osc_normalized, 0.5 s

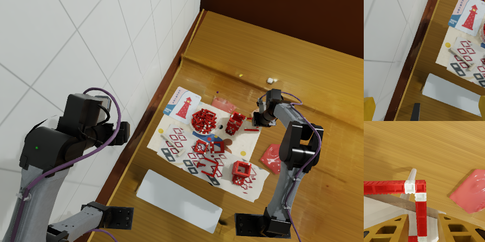R 465 -362 17, 7 0 -100, 0 -100 0, 22. L 269 252 409, 48 -1 -88, 0 -100 1, 93. Camera 75 21 997, 36 1 -93, 5 -100 1

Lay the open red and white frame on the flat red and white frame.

[0.000, 0.003, 0.003, -0.005, -0.003, 0.001, 0.50, 0.000, 0.000, 0.000, 0.000, 0.000, 0.000, -1.00]
